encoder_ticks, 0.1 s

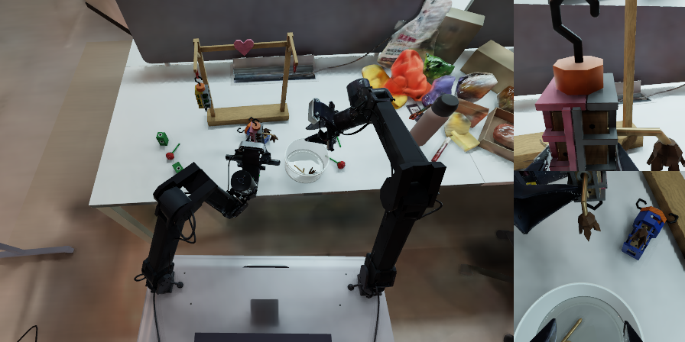R joints 4 112 105 -66 -46 -69, 418 -139 181, 11 73 -68, 99 -15 -1, 41. L joints -46 121 48 87 -37 8, 417 30 155, 98 -13 15, -13 -99 2, 38. Camera -95 13 865, 48 2 -87, 1 -100 -1
2092,3323,3240,1301,1524,1264,41,1527,3428,2589,3040,1627,2140,38

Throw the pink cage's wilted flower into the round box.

2092,3323,3240,1301,1524,1263,43,1496,3462,2658,3006,1608,2155,0
